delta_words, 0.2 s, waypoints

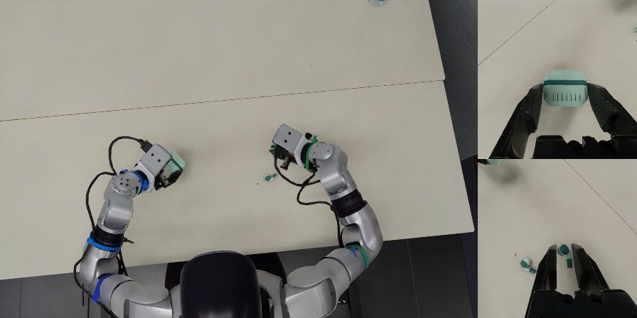R 90 1035 251, -64 71 30, 44 1 90, 17. L -160 1035 211, 51 71 49, 70 -1 -71, 54. Camera 1089, 0 98 21, 100 0 0

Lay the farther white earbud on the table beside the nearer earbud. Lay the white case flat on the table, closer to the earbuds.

R left 26 down 1 near 14 ccw 7 close 17 L right 24 down 2 near 4 cw 1 close 23
